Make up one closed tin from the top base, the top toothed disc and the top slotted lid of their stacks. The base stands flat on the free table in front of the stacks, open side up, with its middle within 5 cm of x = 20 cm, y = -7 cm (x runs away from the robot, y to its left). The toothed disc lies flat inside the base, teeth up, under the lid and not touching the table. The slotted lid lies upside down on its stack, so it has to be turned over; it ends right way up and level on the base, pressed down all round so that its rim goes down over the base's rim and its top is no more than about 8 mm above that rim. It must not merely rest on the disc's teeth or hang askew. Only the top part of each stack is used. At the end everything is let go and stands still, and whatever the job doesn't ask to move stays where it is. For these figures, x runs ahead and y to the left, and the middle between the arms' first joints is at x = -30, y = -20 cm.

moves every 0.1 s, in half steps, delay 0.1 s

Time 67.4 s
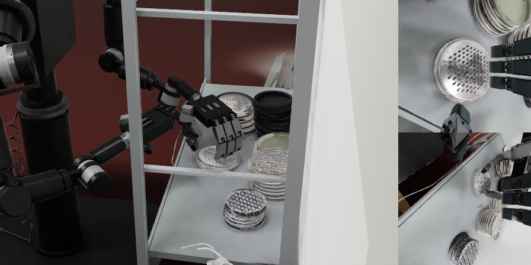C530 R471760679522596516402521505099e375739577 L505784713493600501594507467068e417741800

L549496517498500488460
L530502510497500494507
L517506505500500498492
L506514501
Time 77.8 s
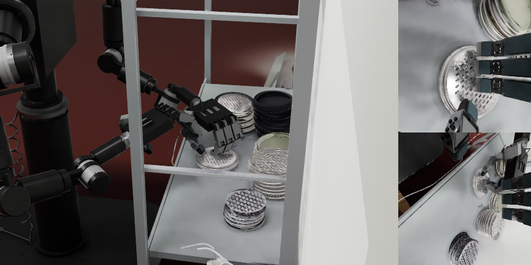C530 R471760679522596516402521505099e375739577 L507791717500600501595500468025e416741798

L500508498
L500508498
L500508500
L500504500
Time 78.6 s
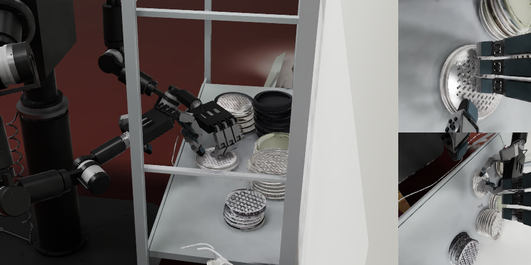C530 R471760679522596516402521505099e375739577 L508792716500600499594499467025e417740797

L500506502
L498508502
L500500500
L500500500
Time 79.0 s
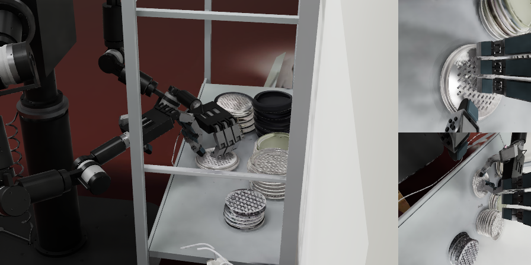C530 R471760679522596516402521505099e375739577 L507792716500600499595499467025e417740796

L498504502
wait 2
L500492500
L500482500
L500464500
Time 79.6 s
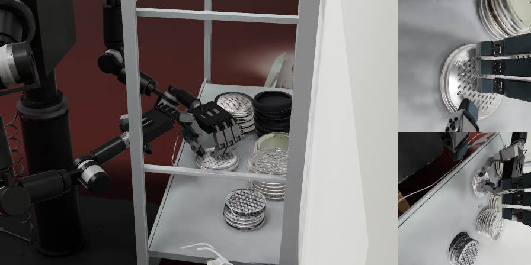C530 R471760679522596516402521505099e375739577 L507792716500600500595500467025e417740797

L500450502
L500470502
L500494502
hold
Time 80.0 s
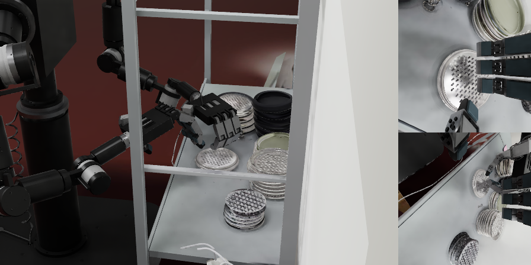C530 R471760679522596516402521505099e375739577 L507784716500600499595500467025e416741800

hold
R500500500500500500516 L497472505498500500540
R500500500500500498516 L491442509498500500540
R500500500500500498505 L489430520502500498540
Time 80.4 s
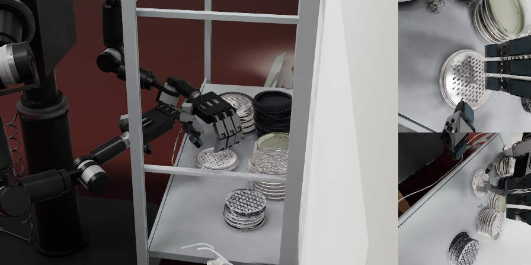C530 R471760679522596516402521505112e375739577 L506781717499600499595501468059e415741802

L486432530502500498540
L486430541502500498532
L485432545502500500514
L487434548
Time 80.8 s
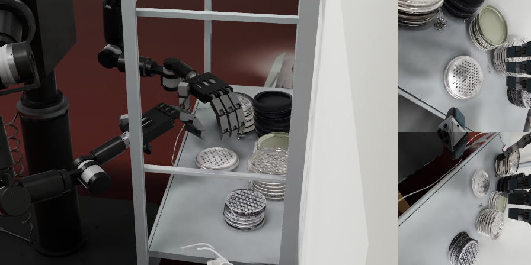C530 R471760679522596517403522505114e375739577 L503765723498600498595501467113e415742814

L487432548
L492462529e497500521
L499492508e493502495
L498502498
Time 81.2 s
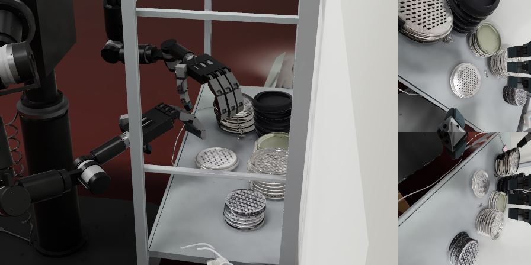C530 R471760679522596517403522505114e375739577 L502754730500600499595500468114e416742823

hold
hold
hold
hold
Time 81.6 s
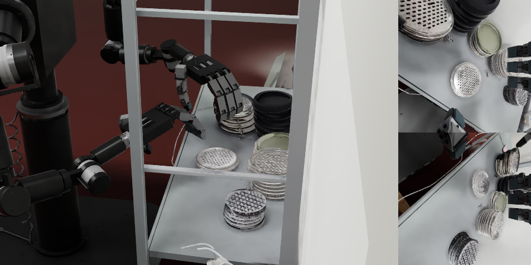C530 R471760679522596517403522505114e375739577 L501754730500600499595500468114e416742823

hold
hold
hold
hold
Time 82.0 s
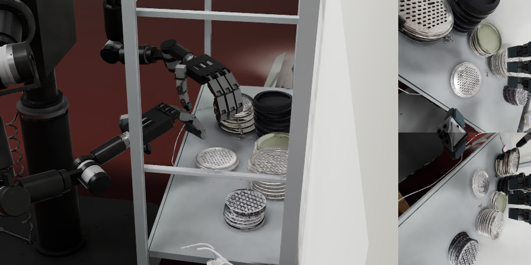C530 R471760679522596517403522505114e375739577 L501754730500600499595500468114e415742823

hold
hold
hold
hold
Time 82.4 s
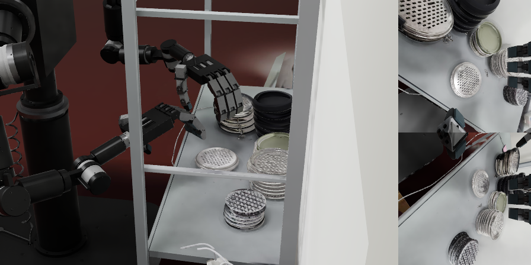C530 R471760679522596517403522505114e375739577 L501754730500600499595500468114e415742823

done
